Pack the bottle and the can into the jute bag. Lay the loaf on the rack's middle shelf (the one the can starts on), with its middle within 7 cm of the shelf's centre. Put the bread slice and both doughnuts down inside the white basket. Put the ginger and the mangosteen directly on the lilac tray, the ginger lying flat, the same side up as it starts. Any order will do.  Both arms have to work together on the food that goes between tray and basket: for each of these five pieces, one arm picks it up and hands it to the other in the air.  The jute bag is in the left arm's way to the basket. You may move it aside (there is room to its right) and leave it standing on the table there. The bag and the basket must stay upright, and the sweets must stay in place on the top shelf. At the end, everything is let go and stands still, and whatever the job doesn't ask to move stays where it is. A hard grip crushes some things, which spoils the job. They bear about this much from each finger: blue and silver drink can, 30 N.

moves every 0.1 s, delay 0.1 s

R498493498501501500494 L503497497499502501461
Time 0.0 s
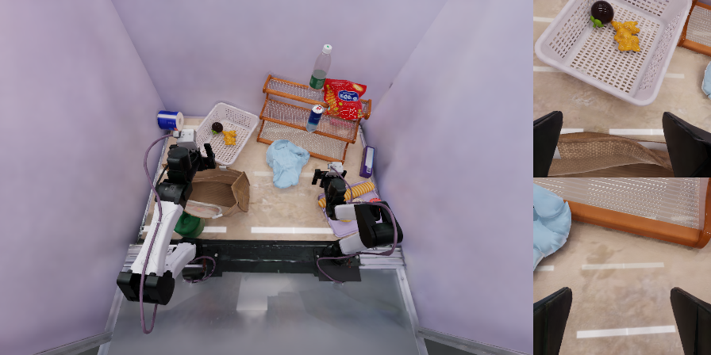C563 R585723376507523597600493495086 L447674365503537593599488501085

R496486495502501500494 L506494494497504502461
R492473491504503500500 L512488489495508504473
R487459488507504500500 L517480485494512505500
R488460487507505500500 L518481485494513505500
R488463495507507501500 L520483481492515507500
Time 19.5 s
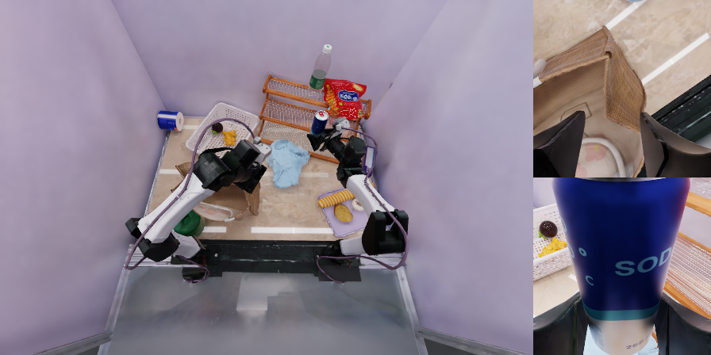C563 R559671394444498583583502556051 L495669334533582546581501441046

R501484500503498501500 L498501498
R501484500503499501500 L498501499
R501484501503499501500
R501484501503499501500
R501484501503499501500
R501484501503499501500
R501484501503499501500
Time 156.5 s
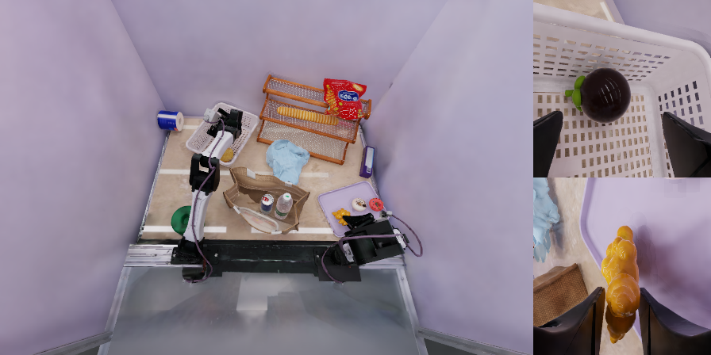C563 R603730319474551582547581465028 L448719438432540561543454578085

L501503497
L501503497
L500503497
L500503497
L500503497
L500503497
L501503497
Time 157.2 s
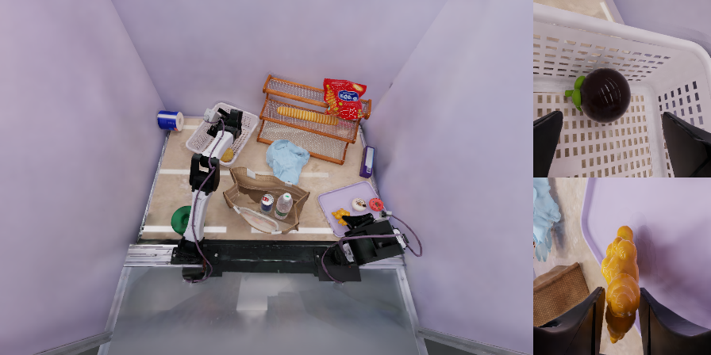C563 R603730319473551582546581464028 L448719438432540561543454578085

L501503497
R501500500500500500518 L499507498497501502500
R501500500500500500518 L496511500495501503500
R501500500500500500516 L492519504493503504500
L488527508491504505500
L486528511492503504500
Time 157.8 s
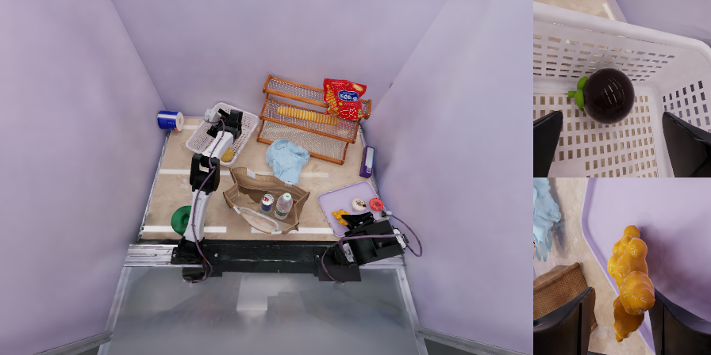C563 R603730319473551582546581464045 L447722439431540560544458579085

L489523513495503502500
L494514513497504501500
L500510511499504500500
L502507511500504499500
L502507510500504498500
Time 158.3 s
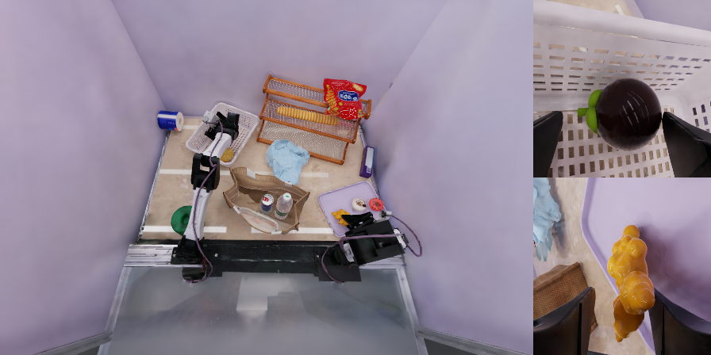C563 R603730319473551582546581464045 L442730441429541558546465581085

L500508510500503498500
L500507509500503498500
L500507509500503499500
L500508508499503499500
L501506508499503499500
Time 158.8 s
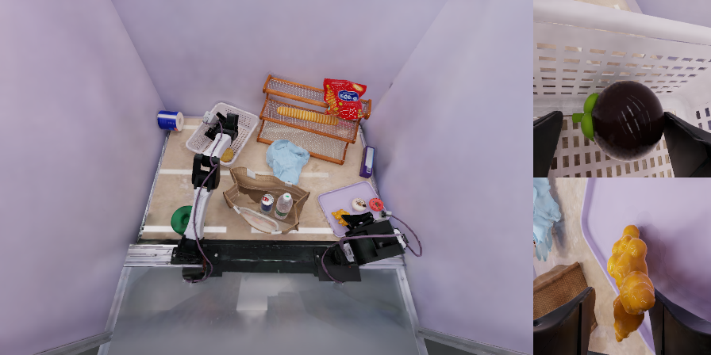C563 R603730319473551582546581465045 L441733443430541558546464581085

L502504506500503498500
L502503504499503498500
L502502503499503498500
L502502503499503499500
L502502503499503499500
L502502503499503499500
L502502502499503499500
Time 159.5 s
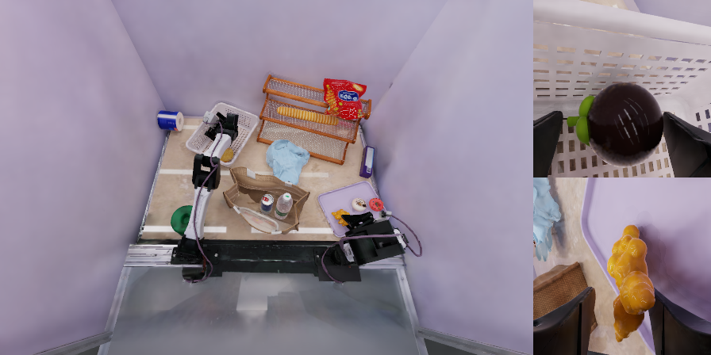C563 R603730319473551582546581465045 L441734444430541559547464581085

L502502502499503499500
L502503502499503498500
L502503501498502498500
L502504501498502498500
L502503501498502499500
L502504501498502499500
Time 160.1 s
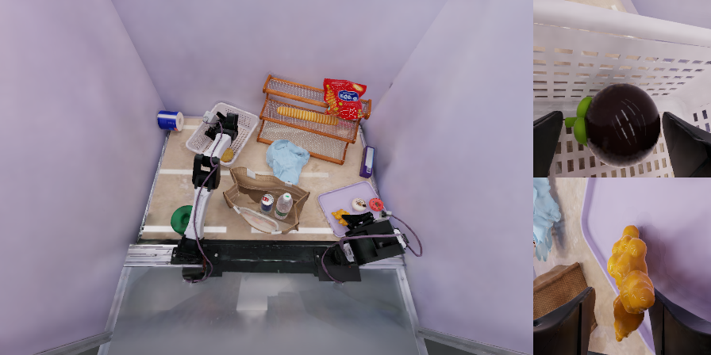C563 R603730319473551582546581465045 L441733445430540559547463580085

L502504501498502499500
L502504501498502499500
L502504501498502499500
L502504500498502499500
L501504500498502499500
L500503499
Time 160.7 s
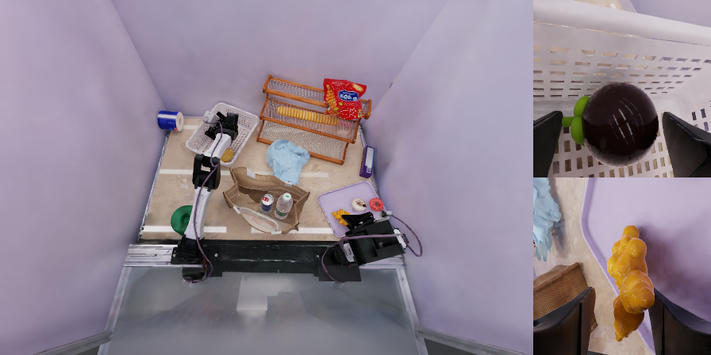C563 R603730319473551582546581465045 L441733445431541560547463580085

L500503499
L499503499
L500502499
L500502499
L499502499
L499502499
R505497497501501499500 L500502499498501500460
R509494493501502498500 L500502499498501500460
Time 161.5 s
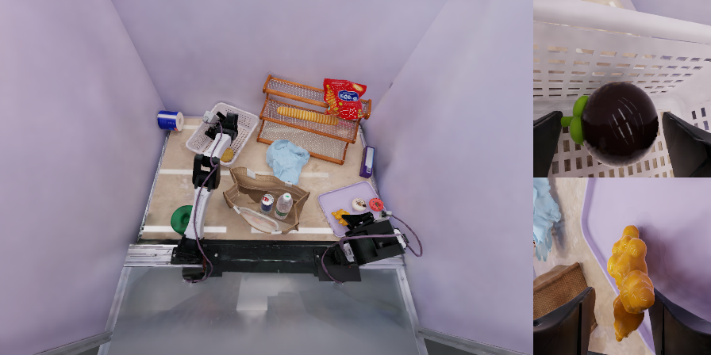C563 R603730319473551582546581465045 L441734445431541560547463580085

R514491485501502497500 L500502499499501500469
R515490478501501496500 L499502499499501500475
R509489474500499497500 L505499495499500500476
R502489472499497496500 L512497491498500501476
R492480478499494496500 L521493487498502499490
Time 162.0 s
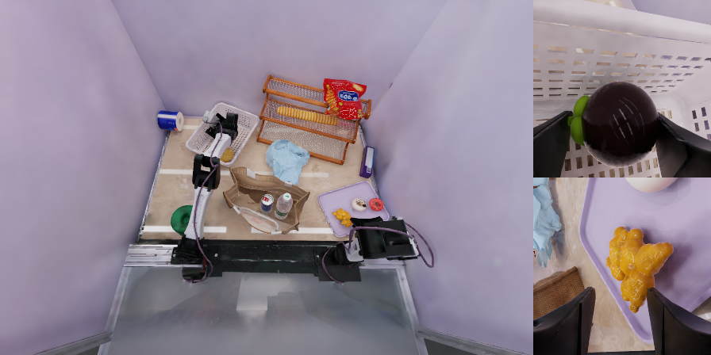C563 R611726314480550584548580464045 L441734445432541560548463580067

R486471483499492497500 L529488482497503498490
R474466497501488500540 L530477475496504499490
R465465508503487502540 L531466470495505501490
R456471518507485504529 L521457469496504500490
R452477525511484505500 L509448472498503499490
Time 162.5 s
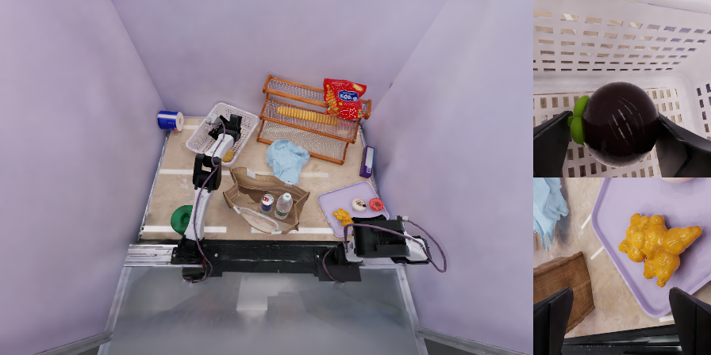C563 R608717311476550583557577470084 L447733439433544559550468581067

R462483523512489505500 L501448478
R463484525514490505500 L495449477500504496490
R464483527515490505500 L492453475498508493490
R468485524514491504500 L492462476497508493490
R470485526514491504500 L494459476496512491490
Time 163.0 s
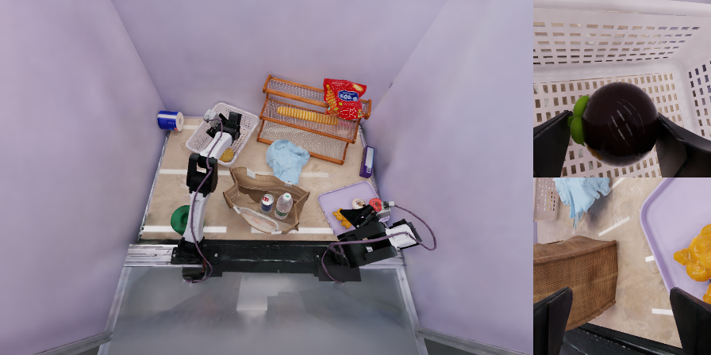C563 R594710320457539582562579495085 L447721431437549560553471580067

R472484528515491505500 L500459475496515490490
R474486526514491505500 L506465475495516490490
R475484529514491505500 L510464473495517490490
R477483532514491506500 L513465472494519489490
R481484530512491505500 L513472472494517490490
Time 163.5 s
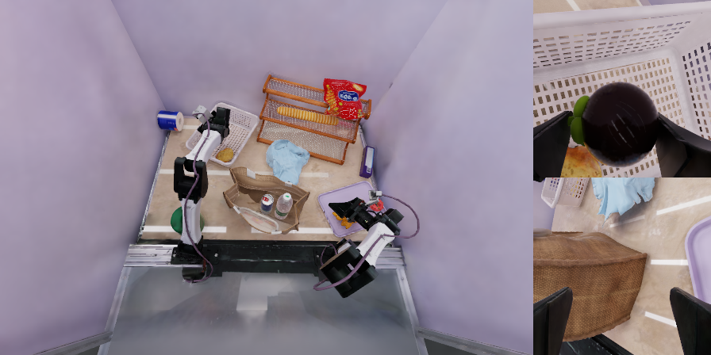C563 R583706327446527580562577515085 L445712425450558564559469574067

R479480533514490504500 L523476471494518490490
R477478536515489503500 L533479471494519490490
R479480533515490501500 L536484471494519491490
R477480536517490499500 L540484471494520489490
R476479539519491497500 L542483469494521488490
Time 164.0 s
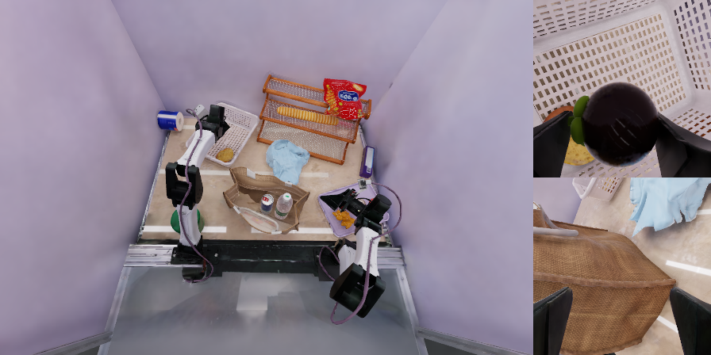C563 R572702336429514570552577537085 L451707416471570565569468565067

R482481533518494497500 L540482473496519489490
R481478533521494496500 L541481472496519488490
R479472535524494496500 L541482472496519488490
R480471532523494496500 L536483475496517489490
R478470534524493496500 L540482473496519489490
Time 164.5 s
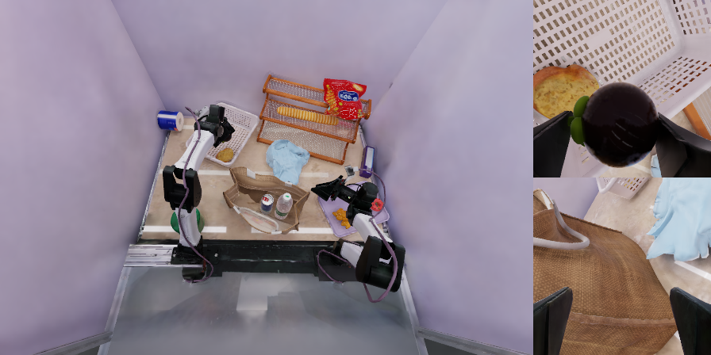C563 R562700346418507557544572554085 L461705409492577563575463555067

R477469534525493497500 L544480472497520488490
R479473530522493497500 L542477475499519489490
R476474530522492498500 L545473474499520488490
R475473530523492498500 L547471473499521487490
R476476527522492498500 L542472476499519488490
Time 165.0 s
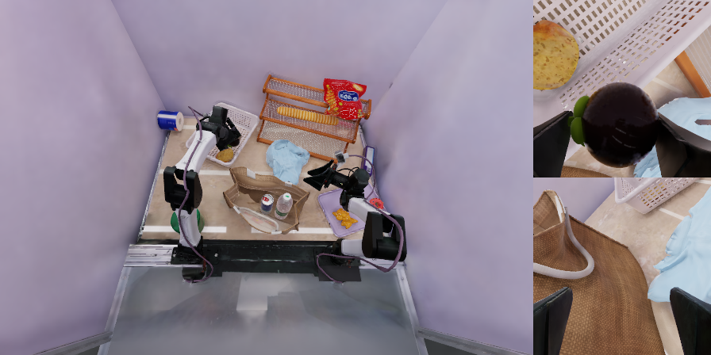C563 R553694357410499545536559573085 L472706402511583555580459545067

R474476527522491498500 L544471473499520488490
R473476526523490498500 L546472470498521487490
R476478524520491499500 L541475471498519488490
R472482522519491499500 L544475468496520487490
R469486520518492499500 L546476466495521487490
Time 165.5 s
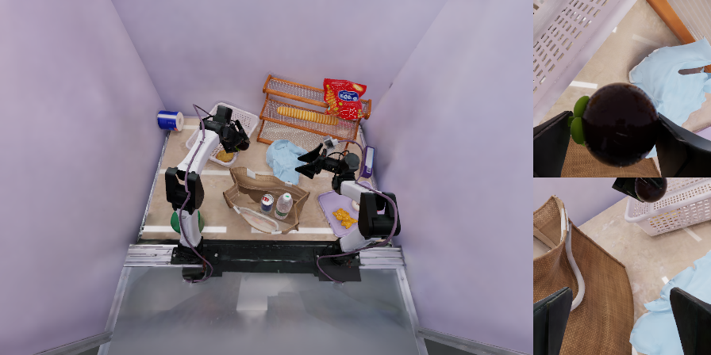C563 R543688367404494529524543587085 L484703395531583546582452532067

R473487517516494499500 L541478470496519488490
R469493513512497500500 L544483467495520488490
R471498510509500500500 L542489466493520488490
R472501509506501501500 L539491469493519489490
R478501510504503501500 L537492471494518489490
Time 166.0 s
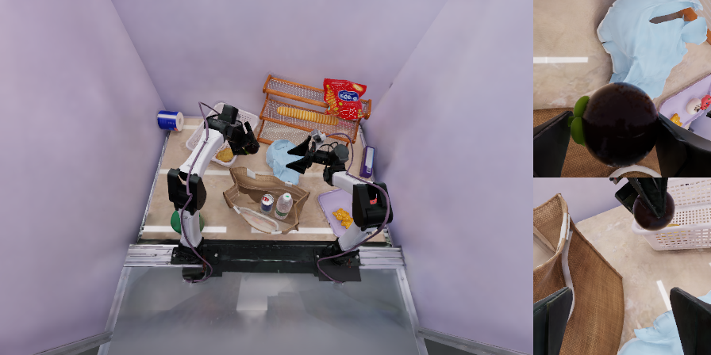C563 R533687371402493517514531594085 L495698388546581536581445521067

R486500511503505501500 L532492473494516490490
R491497511503506502500 L529491475495515491490
R492496510503506502500 L526490478496513492490
R492497509502506502500 L524491480497512492490
R493496509503506502500 L521492481497510493490
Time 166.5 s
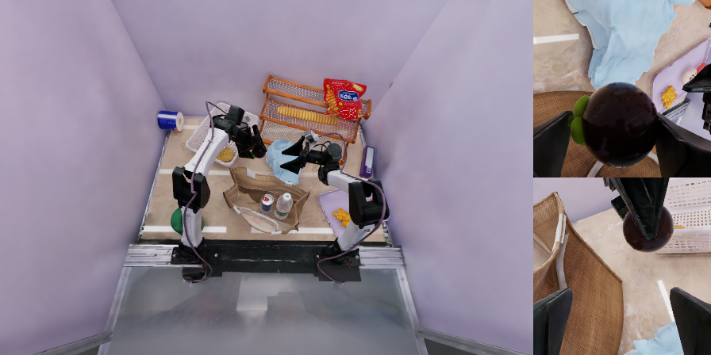C563 R527689371401494515512530595085 L504697382557579523578439513067

R495495509503506502500 L519492482497509493490
R497495509502505502500 L519492483497509494490
R497495508502505502500 L519492483497509494490
R497495508502505502500 L519492484498509494490
R498495507502505502500 L517493485498508494490
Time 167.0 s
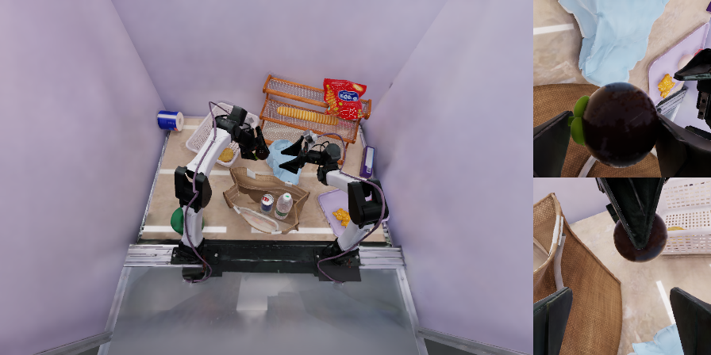C563 R526689372401493516513530595085 L507696379561577518577437511067

R498494507502505502500 L514493486498507495490
R498495507502505502500 L512493488499506495490
R498495507502505502500 L511493489499505496490
R498495507502505502500 L511493489499505496490
R498495507502505502500 L511493489499505496490
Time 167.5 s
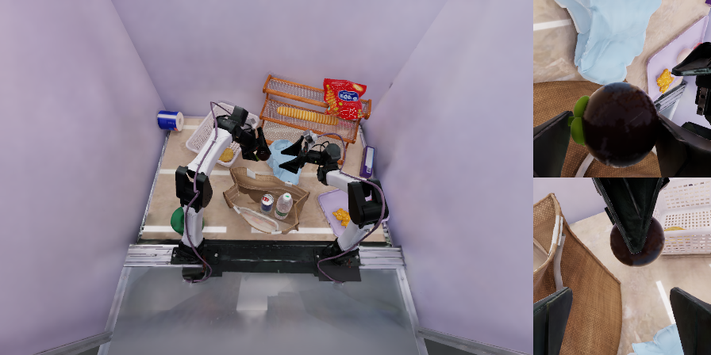C563 R526689372401493516513530595085 L508696378562577516576436509067

R497495507502505502500 L511493489499505496490
R498495506502504501500 L511493490499505496490
R498495504502502501500 L511493490499505496490
R499496503502502501500 L510494491499504496490
R499496502 L508495492499504497490
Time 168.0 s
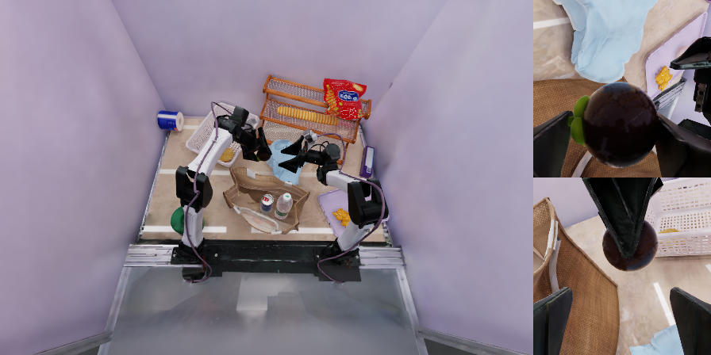C563 R525689373402493519516530594085 L509696377563576515576435509067

R499496502 L506496493499503497490
R499496502 L506497493499503498490
R499496501 L506497494500503498490
R499496501 L506497494500503498490
R499496501 L506496494500503498490
R499496501 L506497494500503498490
R499496501 L506496494500503498490
R499496501 L506497494499503498490
R499497501 L506497494499503498490
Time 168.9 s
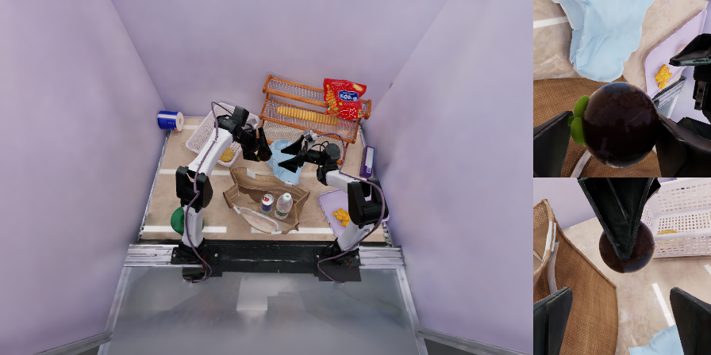C563 R525688374402493520517530594085 L509695377564576514576435508067

R500497500 L506496494499503498490
R500497500 L506497494500502498490
R500498500 L506496494500502497490
R500498500 L506496494500502497490
R500498500 L506496494500502497490
R500498500 L506496494500502497490
R500498500 L506497494500502497490
L506496494500502497490
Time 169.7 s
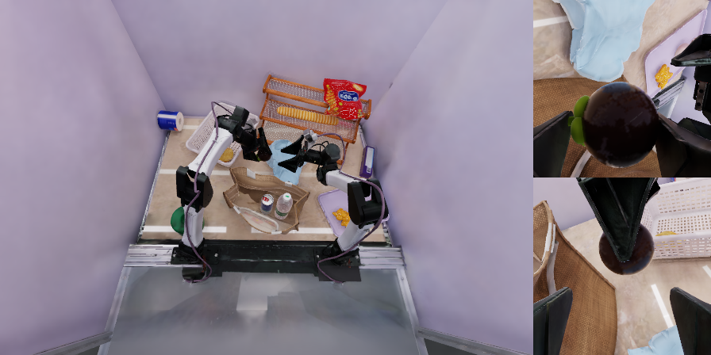C563 R525688374402492520517529594085 L509695377564576514576435508067

L506496494500502498490
L506495495500502498490
L505495495
L505495495
L504495496
L504495496
L504495496
L504495496
L504495496
L504496496
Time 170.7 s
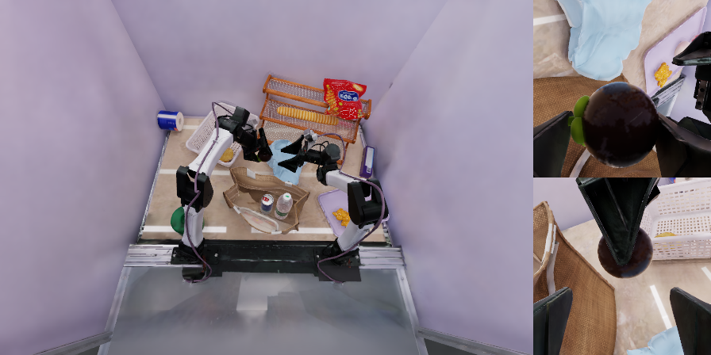C563 R525688374402492520517528594085 L510696376564576513575435508067

L503496497
L502497498
L501497499
L500497499
L500497499
R496499501 L500497499
R493499502 L500497499
R484500505 L500497499
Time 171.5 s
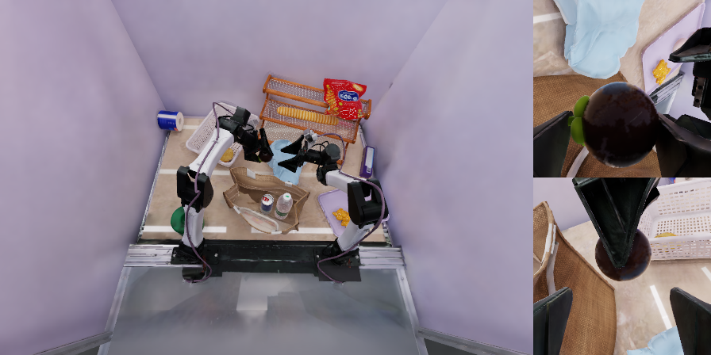C563 R525688374402492520517528595085 L511695376565575512575434507067

R477502507 L500497499
R473508508 L500497499
R475513508 L500497499
R481514507498502499500 L500497499
R486513508498502499500 L500497499
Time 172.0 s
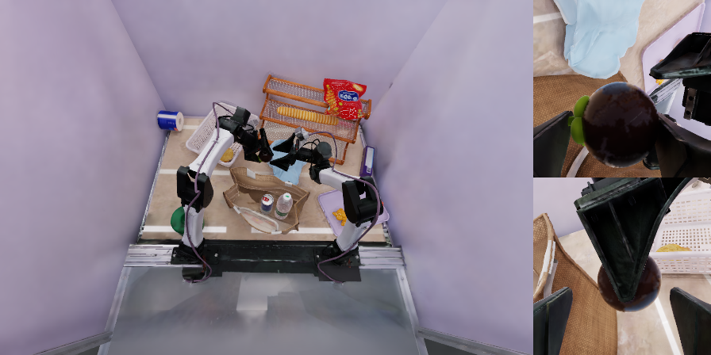C563 R516686374402490518515526595085 L511695376565575512575434507067

R488511507 L500498499
R489509506 L500498499
R490508505 L500498499
R491509504 L500498500
R491509505 L500498500
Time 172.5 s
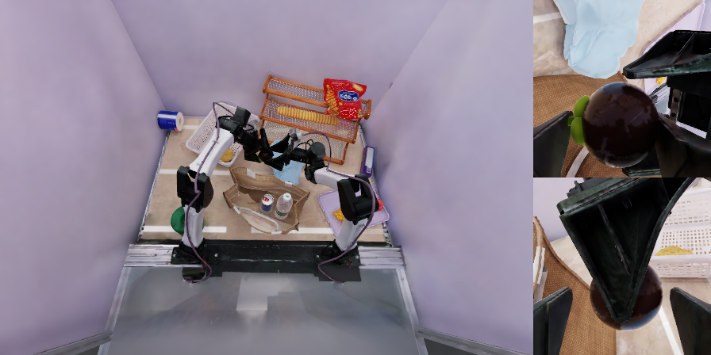C563 R511688376402490519516527595085 L511695376565575511575434507067

R491510504 L500498500
R493509504 L499498500
R496508503 L500498500
R498508503 L500498500
R499507503 L500498500
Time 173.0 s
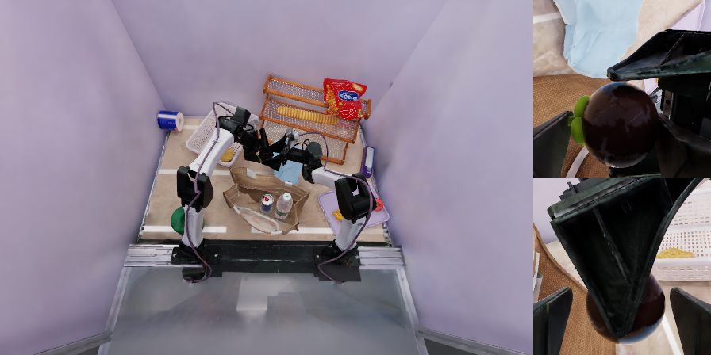C563 R508689376402490519516527595085 L511695376565575511575434507067

R499507503 L499498500
R499507502 L499498500
R499507502 L500498500
R499508502 L500498500
R499508502 L500498500
R499508502 L499498500
R499507501 L499498500
R500507501 L500498500
R500506501 L500498500
R500505501 L500498500
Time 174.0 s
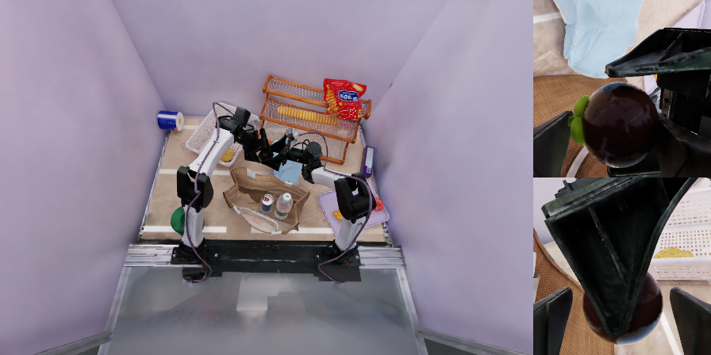C563 R508690376402491520517527595085 L511695376565575511575434507067

R500505501 L499498500
R500505501 L500498500
R500505501 L499498500
R500505501 L499498500
R500504501 L500498500
R500503501 L500498500
L499498500
L499498500
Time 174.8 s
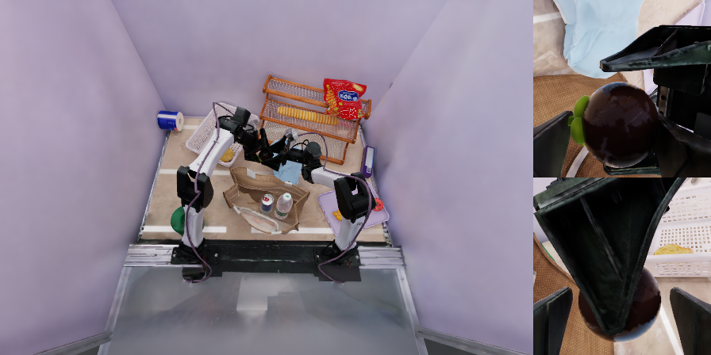C563 R508691377402492520517528594085 L511695376565575511575434507067

L499498500
L500498500
L500498500
L499498500
R500500500500500500460 L499498500
R500500500500500500460 L500498500
R500500500500500500468 L500498500
R501500501500501500485 L500498499
